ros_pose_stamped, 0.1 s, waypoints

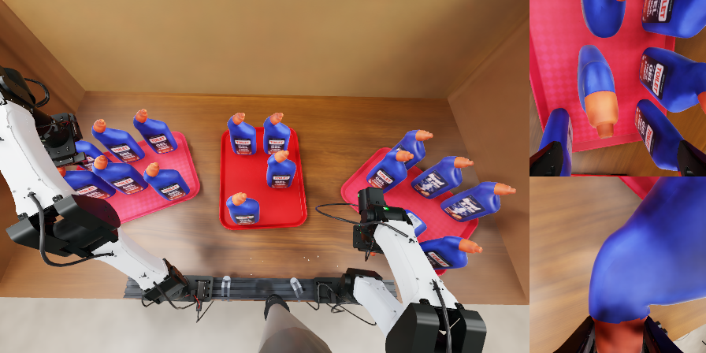R 124 -331 65, -10 -38 -92, -17 -91 39, 28. L 319 477 280, 20 13 -97, 90 37 23, 72. Camera 5 6 811, 42 -1 -91, 1 -100 1
right_pose: {position: {x: 0.1239, y: -0.3311, z: 0.0653}, orientation: {x: 0.976, y: -0.093, z: -0.034, w: 0.197}}
right_gripper: {position: 0.0282}
left_pose: {position: {x: 0.3194, y: 0.4773, z: 0.2797}, orientation: {x: 0.549, y: 0.828, z: 0.108, w: 0.047}}
left_gripper: {position: 0.0715}

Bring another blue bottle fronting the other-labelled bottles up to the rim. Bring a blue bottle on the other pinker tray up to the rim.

right_pose: {position: {x: 0.1239, y: -0.3277, z: 0.0638}, orientation: {x: 0.976, y: -0.091, z: -0.035, w: 0.194}}
right_gripper: {position: 0.0584}
left_pose: {position: {x: 0.3191, y: 0.4775, z: 0.2803}, orientation: {x: 0.547, y: 0.828, z: 0.109, w: 0.046}}
left_gripper: {position: 0.0724}
